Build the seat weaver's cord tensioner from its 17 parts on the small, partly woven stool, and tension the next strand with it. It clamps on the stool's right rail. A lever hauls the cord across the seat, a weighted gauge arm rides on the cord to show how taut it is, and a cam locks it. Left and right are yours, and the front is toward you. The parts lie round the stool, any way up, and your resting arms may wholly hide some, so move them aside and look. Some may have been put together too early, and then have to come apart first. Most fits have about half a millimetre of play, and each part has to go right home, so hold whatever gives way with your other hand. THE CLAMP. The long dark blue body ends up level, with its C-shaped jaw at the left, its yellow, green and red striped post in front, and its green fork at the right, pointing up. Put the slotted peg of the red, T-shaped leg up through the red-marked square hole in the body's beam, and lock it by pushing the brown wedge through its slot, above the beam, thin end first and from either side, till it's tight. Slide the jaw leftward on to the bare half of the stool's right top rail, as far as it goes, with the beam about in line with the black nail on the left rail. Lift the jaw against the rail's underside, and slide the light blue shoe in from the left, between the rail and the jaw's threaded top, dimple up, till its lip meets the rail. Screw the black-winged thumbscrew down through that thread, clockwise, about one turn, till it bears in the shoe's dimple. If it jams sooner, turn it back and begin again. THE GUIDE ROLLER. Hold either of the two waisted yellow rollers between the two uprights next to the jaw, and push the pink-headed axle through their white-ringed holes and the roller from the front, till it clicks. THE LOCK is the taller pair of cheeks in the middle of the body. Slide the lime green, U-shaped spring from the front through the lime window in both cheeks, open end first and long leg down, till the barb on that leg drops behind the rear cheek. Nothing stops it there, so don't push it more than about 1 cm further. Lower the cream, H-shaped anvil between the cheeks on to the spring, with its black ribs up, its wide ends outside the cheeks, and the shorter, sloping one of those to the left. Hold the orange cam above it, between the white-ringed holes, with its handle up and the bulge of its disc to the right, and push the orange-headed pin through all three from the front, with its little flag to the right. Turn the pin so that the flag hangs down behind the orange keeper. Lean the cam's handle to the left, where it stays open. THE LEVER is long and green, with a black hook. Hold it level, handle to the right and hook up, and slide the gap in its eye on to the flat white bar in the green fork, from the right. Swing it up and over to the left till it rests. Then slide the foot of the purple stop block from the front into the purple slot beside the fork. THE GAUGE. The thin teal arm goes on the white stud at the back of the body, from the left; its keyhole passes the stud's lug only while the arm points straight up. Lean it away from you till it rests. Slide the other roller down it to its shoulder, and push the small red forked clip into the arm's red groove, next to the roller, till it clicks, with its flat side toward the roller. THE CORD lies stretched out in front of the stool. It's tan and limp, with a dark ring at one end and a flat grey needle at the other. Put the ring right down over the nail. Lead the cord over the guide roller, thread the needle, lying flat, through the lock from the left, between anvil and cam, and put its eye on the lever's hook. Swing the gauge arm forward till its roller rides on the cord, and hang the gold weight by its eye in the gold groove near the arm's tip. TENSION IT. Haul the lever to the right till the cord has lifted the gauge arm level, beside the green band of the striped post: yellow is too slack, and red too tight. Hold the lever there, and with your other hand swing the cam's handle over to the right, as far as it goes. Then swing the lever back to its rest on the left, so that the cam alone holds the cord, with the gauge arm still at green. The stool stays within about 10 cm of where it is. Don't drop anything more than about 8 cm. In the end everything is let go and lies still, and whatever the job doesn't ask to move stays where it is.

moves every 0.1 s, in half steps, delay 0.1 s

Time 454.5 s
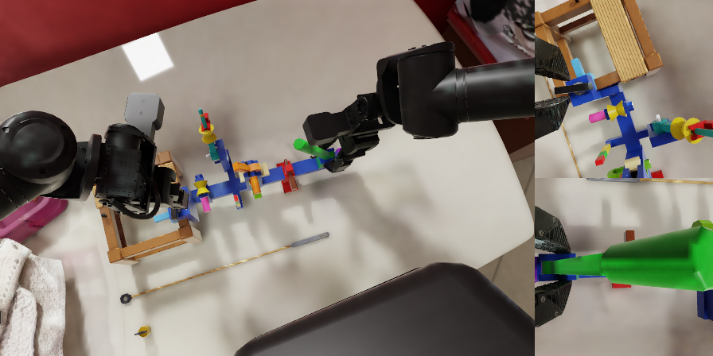C576 R530715316472596492471499596030e607596298 L453684284501600500600499495020e402586234

R495500513
R495502513503496499490
R494502515
R492502514502496501490
